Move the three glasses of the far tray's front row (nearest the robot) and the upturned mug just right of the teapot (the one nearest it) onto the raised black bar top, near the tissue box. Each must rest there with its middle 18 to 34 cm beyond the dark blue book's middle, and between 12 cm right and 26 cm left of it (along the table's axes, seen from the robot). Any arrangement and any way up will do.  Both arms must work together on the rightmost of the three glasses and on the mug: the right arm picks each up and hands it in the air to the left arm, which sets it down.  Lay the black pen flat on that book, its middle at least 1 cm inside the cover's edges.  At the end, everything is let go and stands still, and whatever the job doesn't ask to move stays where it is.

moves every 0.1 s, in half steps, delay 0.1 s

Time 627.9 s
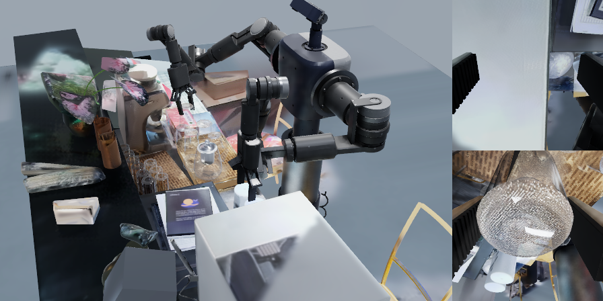C534 R459769710519595476566506575057e466752772 L515736534498600500465499594075e519718576

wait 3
R498500489500502500490e498498495
R493498461497508497490e494492487
R486496427494516493490e490488479
R483496396490524492490e487482472
R479496371489530490490e485476465
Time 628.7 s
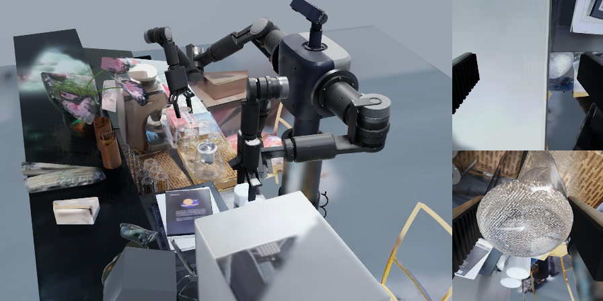C534 R456769696519593469575506565057e464749768 L515736534498600500465499594075e519718576

R478498358490534488490e481470459
R475500348490536488490e480464454
R470504349491540488490e480460454
R468508356493542489490e482456455
R465512368493540491490e484456458
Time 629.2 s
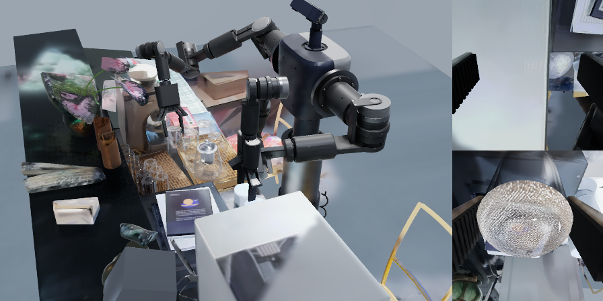C534 R448770657515587454595501532057e460741759 L515736534498600500465499594075e519718576

R462516384495538492490e487456461
R460518405496534494490e487458465
R462514424496528499490e491464471
R469510446498522499490e493472478
R482506468498512499490e497482486
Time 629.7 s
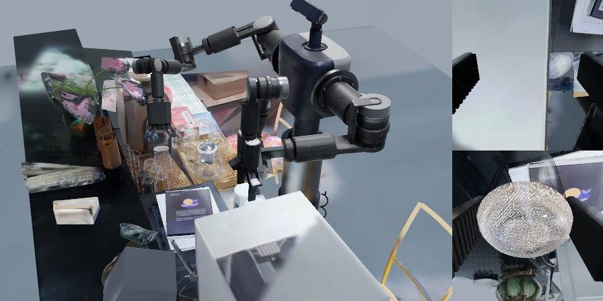C534 R438774633504585447600496501057e457732751 L515736534498600500465499594075e519718576

R494502487e498492495
hold
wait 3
L498500499e500500500
L498498495499502497500e501496498
L495496490498506493500e499492497
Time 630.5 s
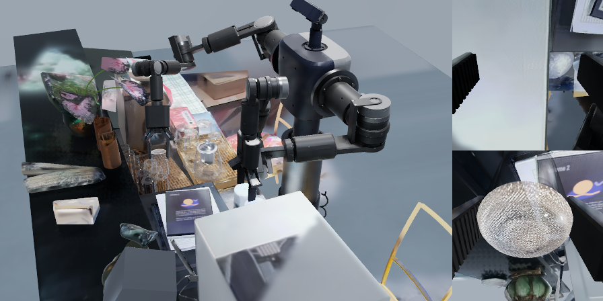C534 R437775632503585447600496500057e457730750 L515736534499600500465500594075e519717576

L488494485499510491500e498486495
L484492479499512491500e498482495
L481492476498516489500e498480493
L477490475497518486500e498478493
L472490471497520484500e497472490
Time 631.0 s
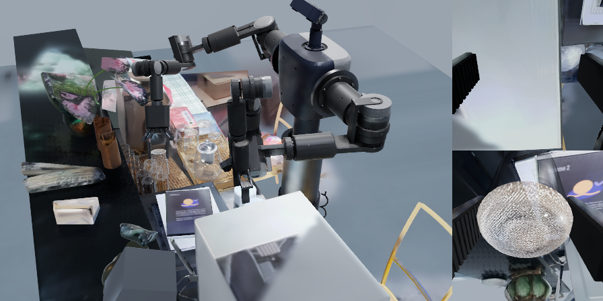C534 R437775632503585447600496500057e457730750 L510734528509600497478505597075e519713575

L468490471497524484500e497470490
L462490471497528484500e499468491
L455490471495530483500e500464489
L450492473495532483500e500462489
L447494481497534484500e500462487
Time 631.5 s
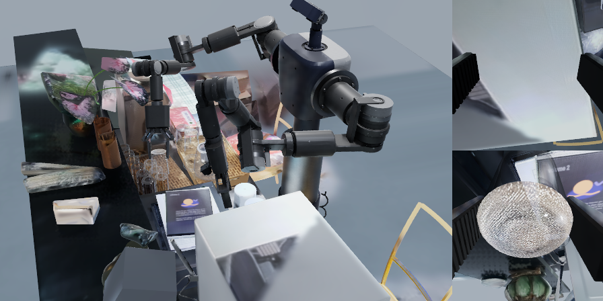C534 R437775632503585447600496500057e457730750 L500732520523597489505510599075e519705572

L442496485497536486500e502460488
L436498489497538486500e502456488
L432500500499540487500e504454489
L431500509500544489500e505456487
L432502518499544491500e506458489
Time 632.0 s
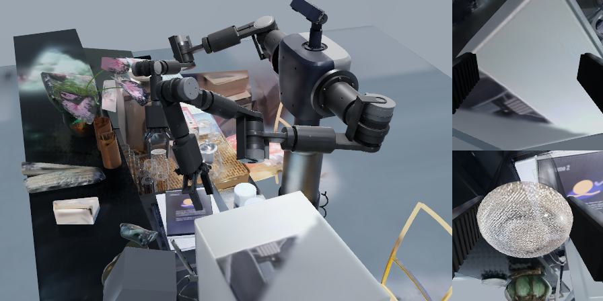C534 R437775632503585447600496500057e457730750 L483732519528593477541509591075e519694569

L433506525499542491500e506456489
L436508536501544492500e509456488
L440508546500544494500e508458490
L444510554500542494500e509460493
L448512566502544494500e511460487
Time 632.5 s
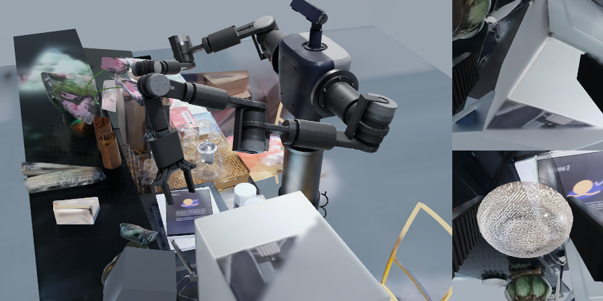C534 R437775632503585447600496500057e457730750 L466735528523591466573506568075e521684567

L457510570504542495500e510464491
L467512567503538497500e510466491
L479508556499534497500e512466490
L481510574505534498500e510468495
L489510566503532497500e509472499
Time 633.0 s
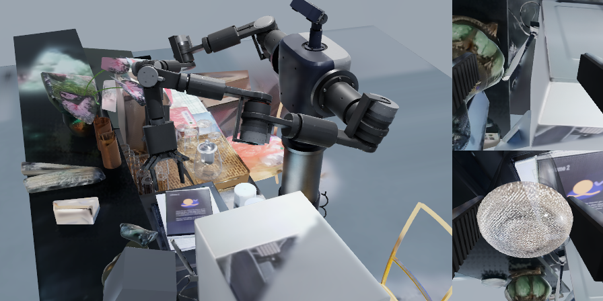C534 R437775632503585447600496500057e457730750 L457739547513592463592502538075e524675564

L495506556501528498500e509474499
L498506552503522499500e509478499
L501506545503518499500e506482500
L502506535501516498500e504486500
L504502525501512498500e504490500
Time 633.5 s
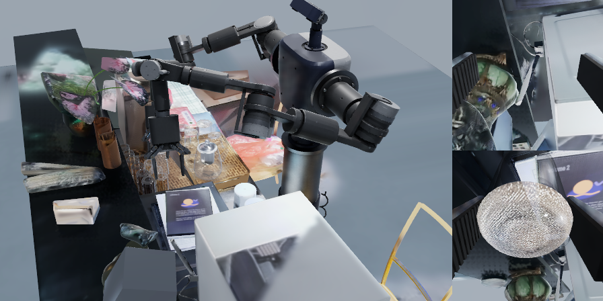C534 R437775632503585447600496500057e457730750 L457741559508592462598500519075e526670564

L503500516500506500500e503494499
L502500507e500498500
hold
hold
hold
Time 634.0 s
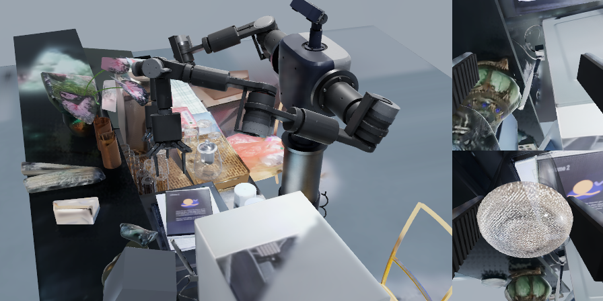C534 R437775632503585447600496500057e457730750 L457741561506592462599500516075e526669563

hold
L497504503e500502500
L489514507506504502500e500504494
L479530516509508505500e502504484
L475544523512510507500e502506477
L471556534518512509500e502508471
L468566541522514510500e505508463
L470572553526514512500e506510460
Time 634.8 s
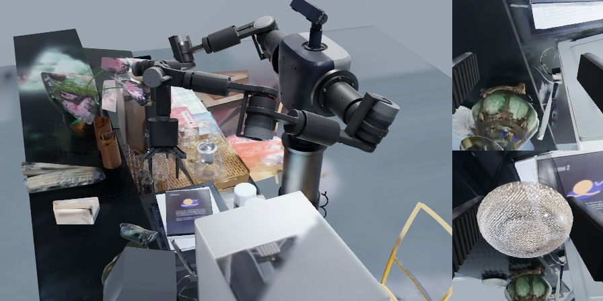C534 R437775632503585447600496500057e457730750 L448752569494597475600507506075e527670557

L475572561530512511500e508514456
L481574574534510512500e509516452
L487570582536506513500e510516450
L494562592540504513500e512518449
L500554594543500511500e514520445
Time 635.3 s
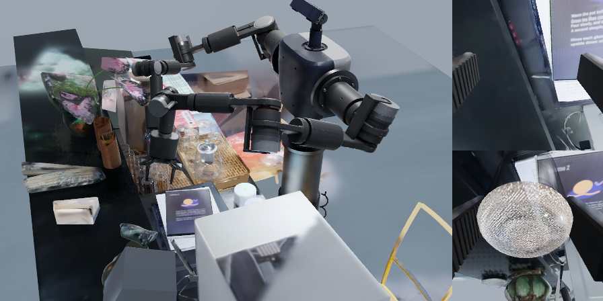C534 R437775632503585447600496500057e457730750 L442770592480598509598520502075e529674545

L506542589545496512500e516520444
L509530584545490512500e521520444
L513518575543486510500e520522446
L513510564540484506500e520522452
L512502554541480504500e521522454
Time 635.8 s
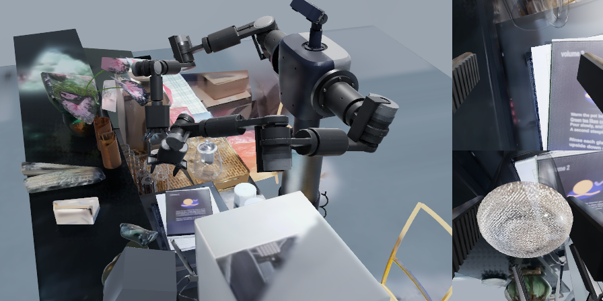C534 R437775632503585447600496500057e457730750 L442775615466583544594527521075e534678532

L511496538537478503500e523520455
L510494525533476504500e522518457
L507494515527476501500e522518463
L505494504523478500500e518516468
L506494500521480501500e519514473
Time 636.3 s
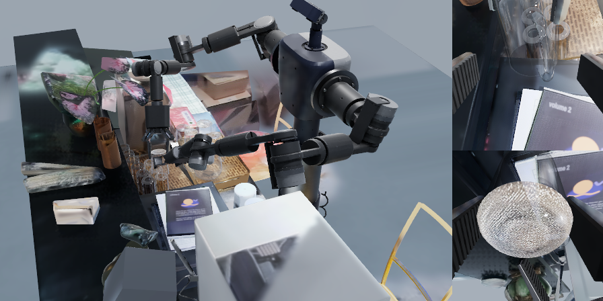C534 R437775632503585447600496500057e457730750 L443773622453567557586520548075e539683522

L506498496515482499500e515510478
L506498496511488498500e510508484
L503498497506494500500e506504489
L503502497e504502495
hold
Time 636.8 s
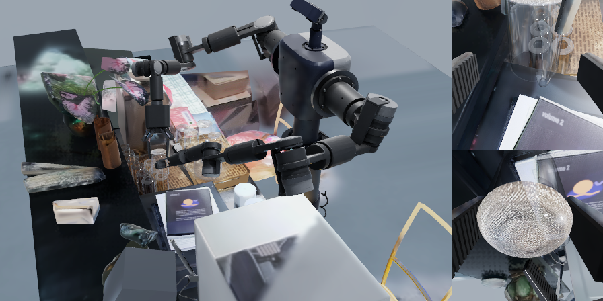C534 R437775632503585447600496500057e457730750 L444772621447562558580515557075e540686520

hold
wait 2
L478526520e477520523
L439570563e438560569
L441584580e431572583
L476550553e463540548
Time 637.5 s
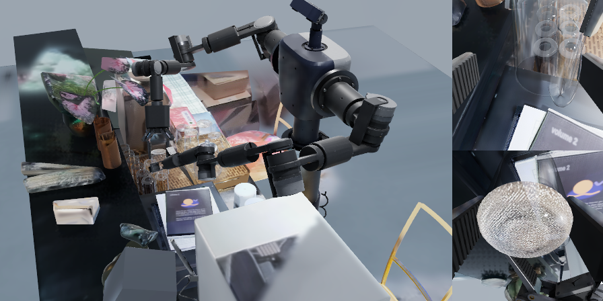C534 R435777634502586449600498500057e456730750 L434782628446562557580517558076e535691525

R503496497 L497516520
R503496499 L495516530e485516522
L499508519
hold
hold
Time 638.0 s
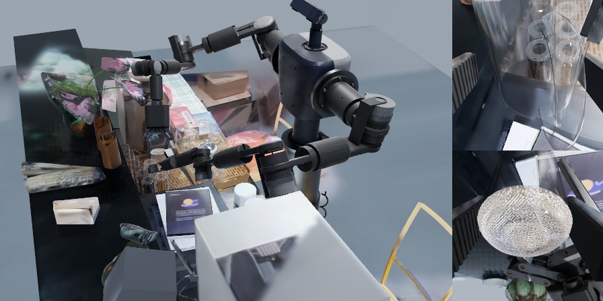C534 R437775632503585447600496500057e456730750 L435785632447562558581515557075e532695530

hold
hold
L500498500500500500467
L500498500500500500467
L501500498500500500476
L499500497500500500482
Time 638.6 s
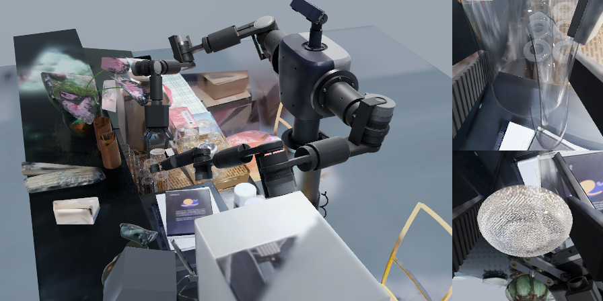C534 R436775632502585447600497500057e456730750 L436785633448562558581514557060e532695530

L498498499500500500482
L498498499500500500482
R500500500500502500518
R500498500500500500518
R500498500500500500516
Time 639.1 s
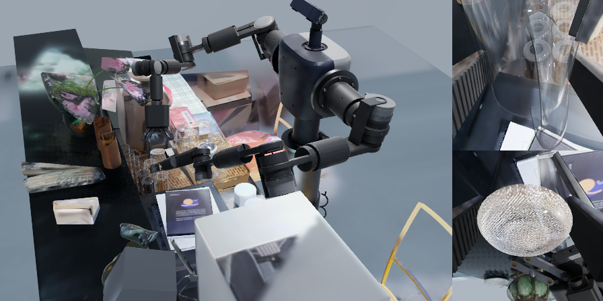C534 R437774632503584446600496500069e456730750 L435785632448562558581515557060e532695530

R498500499502500501506
hold
hold
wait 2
R494500504499496508500e498496512
R481498517499488525500e493482536
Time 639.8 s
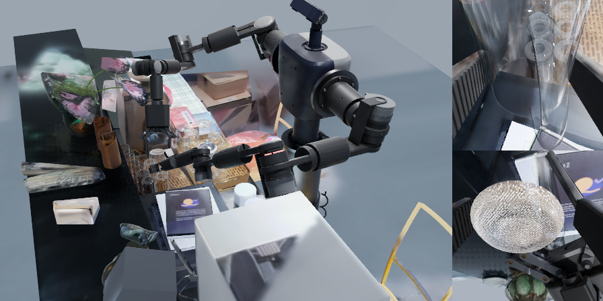C534 R437774631502584446600498501072e456728753 L435785632448562558581515557060e532695530

R470498536500476547500e488462568
R472498552501464560500e487446593
R490504569505458562500e493438606
R512510577506456558500e502436611
R529518577506456547500e510440606
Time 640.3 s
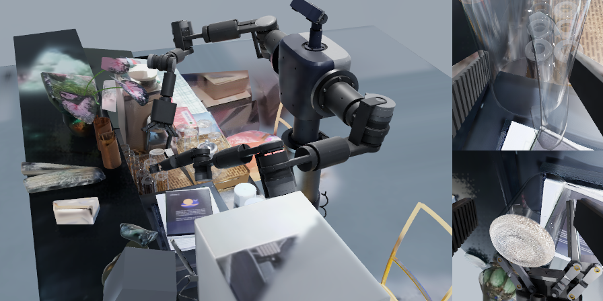C534 R434774643479579442582546533072e455718770 L435785632448562558581515557060e532695530

R537518567505464534500e513452586
R526512546504480518500e510470553
R509506522502494507500e505486521
R500502504
hold
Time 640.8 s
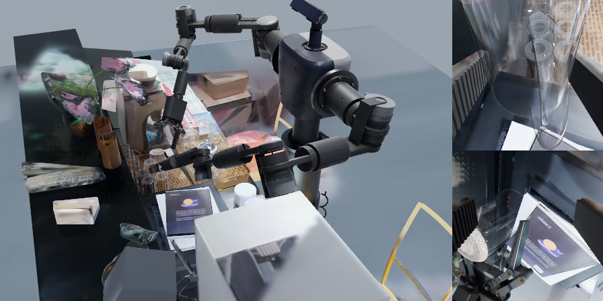C534 R440777652476577440567557547072e456710784 L435785632448562558581515557060e532695530

hold
hold
L495500496500498500490e499496502
L483498487503488499490e499494504
L467494475507476498490e498492506
L451492459509466499490e497490508
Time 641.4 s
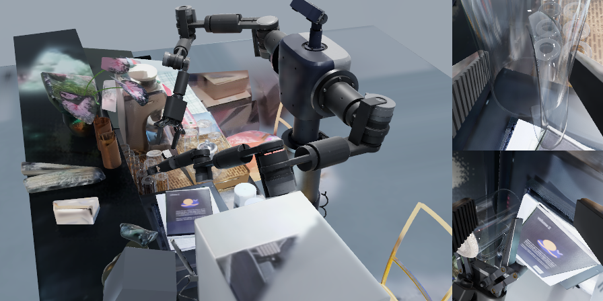C534 R440777652476577440567557547072e456710784 L431785628442561554575512566061e531694531

L442494438511456498490e497484509
L437494417511448498490e496480511
L436496396511444498490e495480513
L445498377513438499490e495478513
L455496356510434502490e495478513
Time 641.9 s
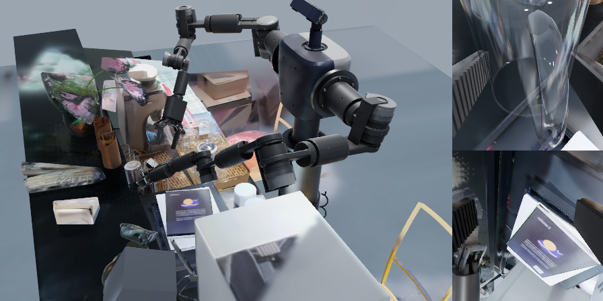C534 R440777652476577440567557547072e456710784 L414783603422557526532501595061e530690533

L470496344508432503490e497478514
L487496333505432504490e496478516
L506494334504436506490e497478514
L519488337502438507490e498478512
L531486352497446508490e498482512
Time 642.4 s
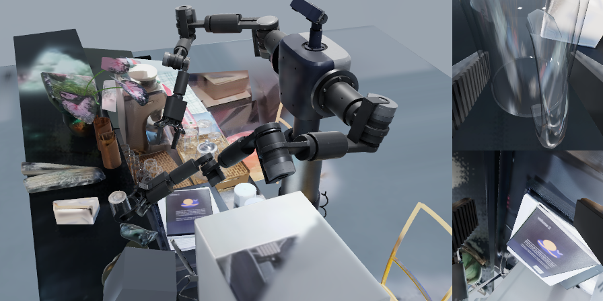C534 R440777652476577440567557547072e456710784 L412782558419553476469495595061e530685536

L537482371497452509490e498484510
L539482395495462507490e499486508
L531484426496474505490e500490506
L518490458499484504490e499494504
L506496485497494501490e499498502
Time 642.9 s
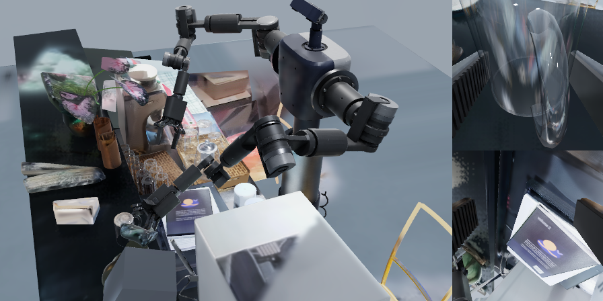C534 R440777652476577440567557547072e456710784 L421778533427548450441495581061e529682538

hold
hold
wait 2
L506530489496496500490e490526509
L520582475486488503490e471578534
L527598480486486503490e468592541
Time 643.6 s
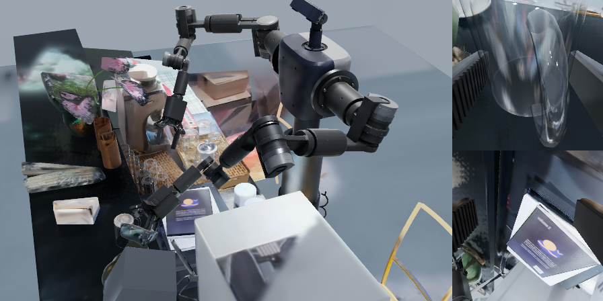C534 R440777652476577440567557547072e456710784 L422783530429543444437498578061e528685540

L517562500494494500490e482554525
L504522506
hold
hold
hold
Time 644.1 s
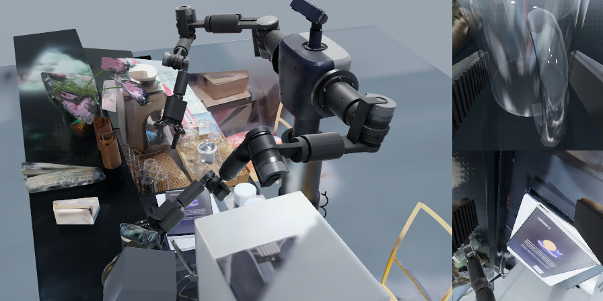C534 R440777652476577440567557547072e456710784 L424792530431541441436500576061e524695544

hold
L500500500500500500516
L500498500500500500516
L500498500500500500514
L500500500500500500505
hold
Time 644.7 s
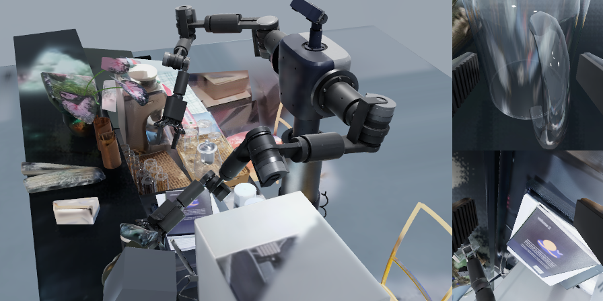C534 R440777652476577440567557547072e456710784 L424791530431541441436500576074e525694544

hold
L511500510501502496500e502492494
L542502537506502483500e510474484
L569498572513506471500e519454473
L584488595516512468500e525442467
L583480594515514471500e526446469
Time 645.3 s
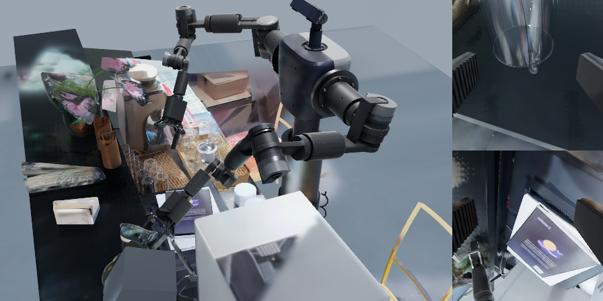C534 R440777652476577440567557547072e456710784 L438792543437558448440506580074e527689541

L557480566511512481500e519462477
L522486527505506493500e510482489
L503494503
hold
hold
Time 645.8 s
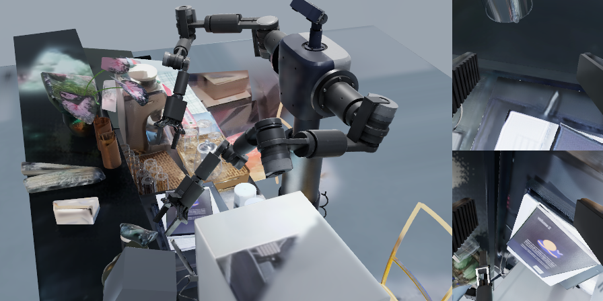C534 R440777652476577440567557547072e456710785 L445789552440565454445508583074e530683537

hold
R495502502501498503500e500496500
R485510505504492512500e499490502
R471520509506486524500e499484502
R459528513508480535500e500476504
R453534519513472545500e500466504
R452538527519464552500e500460504
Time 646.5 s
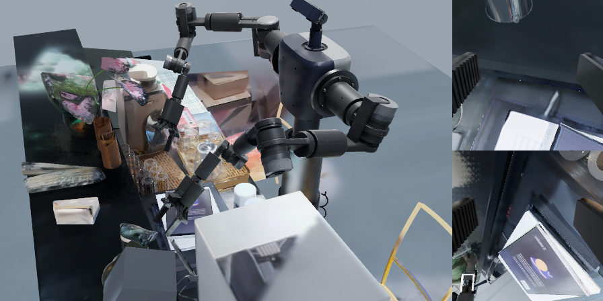C534 R431782655466573440541569560073e457705786 L445789552440565454445508583074e530683537

R453540534522458557500e502454507
R457540542525452560500e505450510
R467544554530446558500e505446510
R479544563533442555500e507444511
R486546574536440554500e509442510
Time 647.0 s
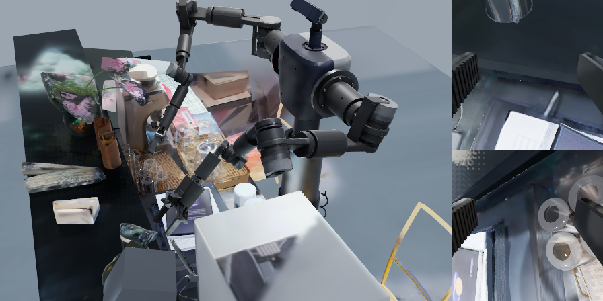C534 R422793666457565437470555578073e458693788 L445789552440565454445508583074e530683537

R496548580535440549500e510444508
R506550589535440543500e512446509
R512548594536444535500e514450509
R512542594533452527500e512456509
R511534585527462520500e511464506
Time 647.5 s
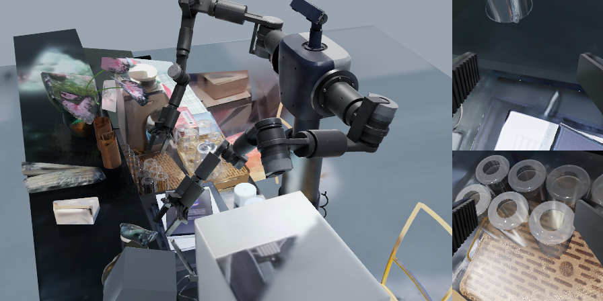C534 R425805688467571437418512556073e460680790 L445789552440565454445508583074e530683537

R507524567520472516500e508474503
R505514538512484509500e504484501
R503506514504494501500e502494501
hold
hold
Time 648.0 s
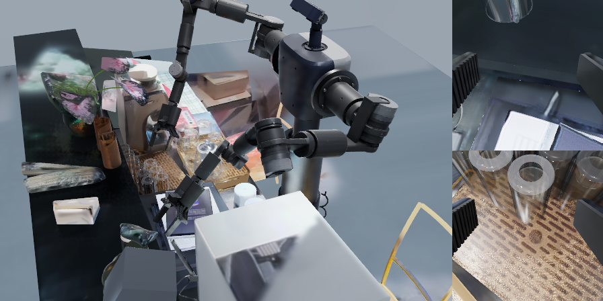C534 R426809697471574440411501545073e461677790 L445789552440565454445508583074e530683537

hold
hold
R487518484e489516483
R461558449502500501500e466558447
R454594421e456594422
R474584431e468586437
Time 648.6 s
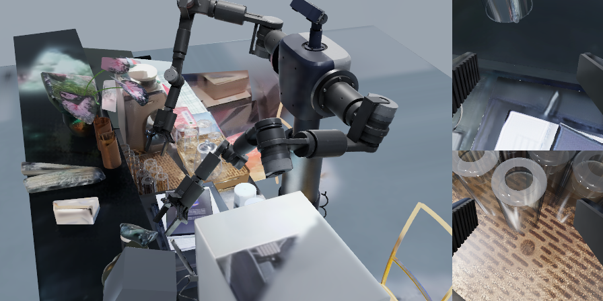C534 R418818689469574441411499545073e458682785 L445789552440565454445508583074e530683537

R498546465e486546469
R505514491
hold
hold
hold
R500498500498500499461
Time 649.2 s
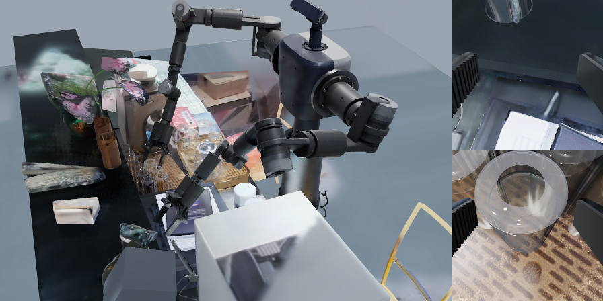C534 R418824684470575441411500545073e454691778 L445789552440565454445508583074e530683537

R500498500498500499461
R497500501500500500469
R500500500500500500484
R500500500500500500484
R501500498500500500484
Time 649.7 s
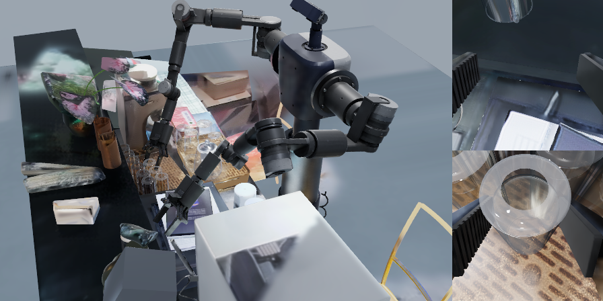C534 R417824684470574440411500545051e456688781 L445789552440565454445508583074e530683537

hold
R509480505498496499490e505486515
R535430519494486500490e521446548
R566370530489478502490e545406587
R594330528482474504490e568390610
R609314517473474505490e585400616
R604332506472478507490e584426601
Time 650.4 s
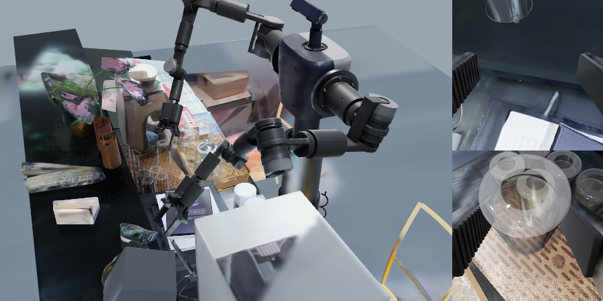C534 R440792688485565425403504523051e465674796 L445789552440565454445508583074e530683537

R565388503479490505490e559458566
R525452501490496503490e526484529
R501490503
hold
hold
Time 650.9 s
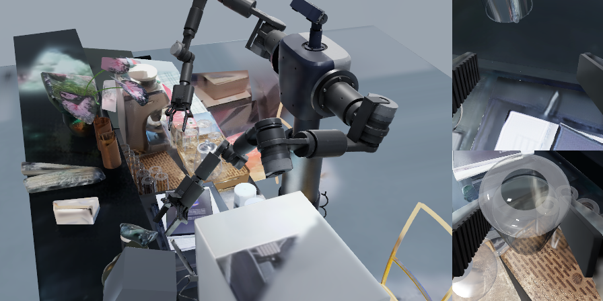C534 R448778688487558419402504518051e474666808 L445789552440565454445508583074e529683539

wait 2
L482498555500516500500e493502514
L448494700500560500500e478506549
L444486872497608501500e462514592
L476490762497572501500e473512569
L526482801496582505500e475516580
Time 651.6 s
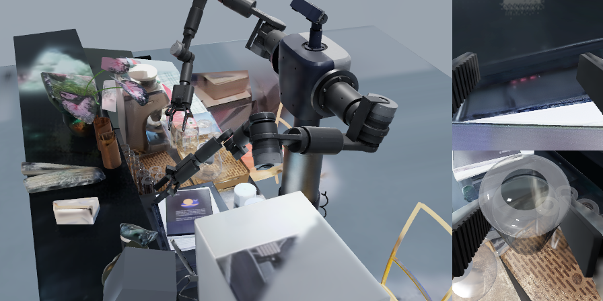C534 R448778688487557419402504518051e474666808 L436786603424564490494509599074e525684550

L525484729496564505500e483512558
L579478789497578508500e481516580
L560482703495560507500e488512555
L595480718497562508500e489514564
L592476691497560509500e493512555
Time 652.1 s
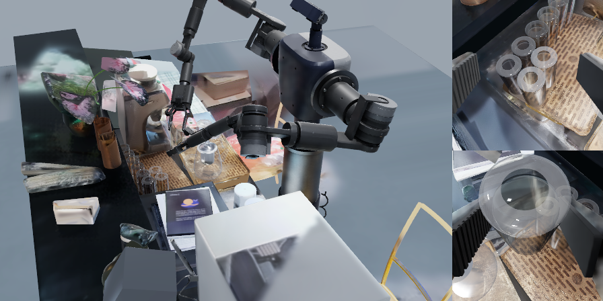C534 R448778688487557419402504518051e474666808 L449780666428559536554516582074e521687565

L560490609500532504500e496508535
L512498519
hold
hold
hold
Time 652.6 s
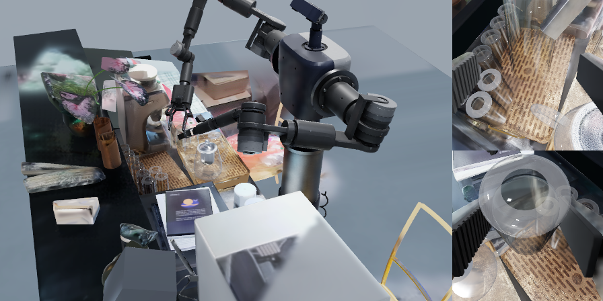C534 R448778688487557419402504518051e474666808 L457778680433558546566517573074e520690572

L483514513e497516514
L446546536e491554537
L428568552e491584554
L445560546e495574547
L478528524e500536523
L500508506
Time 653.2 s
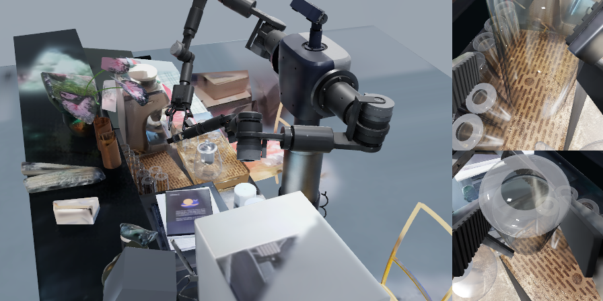C534 R448778688487557419402504518051e474666808 L445789688433558546565517574074e519701578

hold
hold
hold
L500500500500500500460
L500498500500500500460
L500498500500500500470
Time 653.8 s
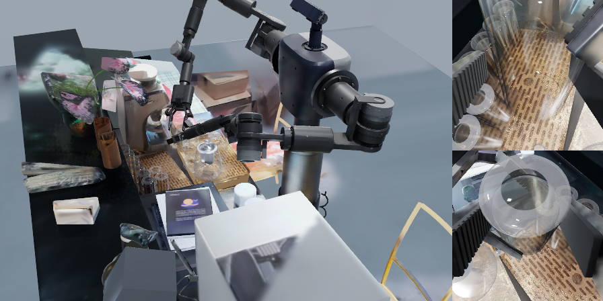C534 R448778689487558419402503518051e474666808 L446789690433558547566517573052e519702579

L498498499500500500483
L498500499500500500483
L498500499500500500483
R501500498501500498525
R500498500500500500525
R500498500500500500522
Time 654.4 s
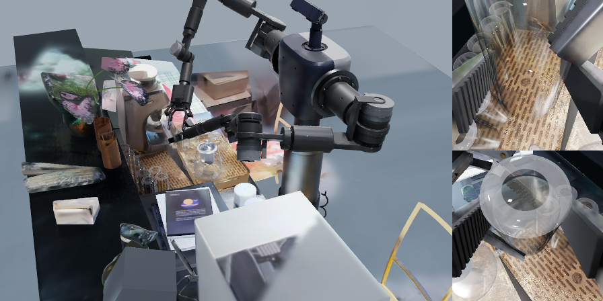C534 R448778688488558419402504518067e474666808 L445789690433558547566517573052e519702579

R498500499500500500507
hold
hold
L480498467500490500490e500496489
L428490378505464498490e500488453
L377478261510436497490e505480406
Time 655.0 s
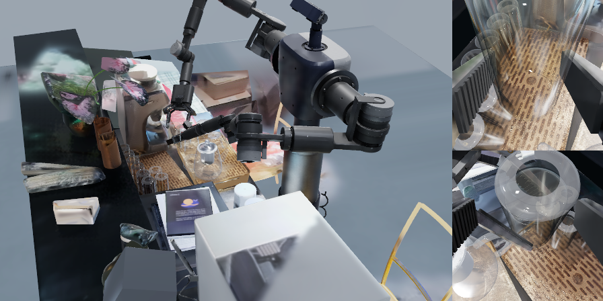C534 R448778688487558419402504518073e475666808 L440790679429558540557514581052e519701574

L357464160513414500490e516472370
L422476284508448501490e513482418
L442470253510442502490e521480408
L452458150518414504490e537476375
L472470262509444505490e529484415
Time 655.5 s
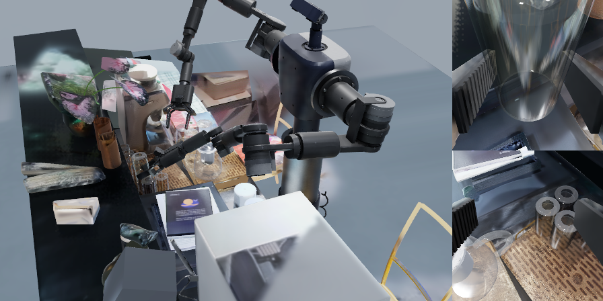C534 R448778688487558419402504518073e475666808 L416782600417556491491503600052e523696550

L499474289509452505490e531486426
L517472263512442507490e539484418
L519474304506454507490e535488434
L511488423501482503490e515496471
L503498486
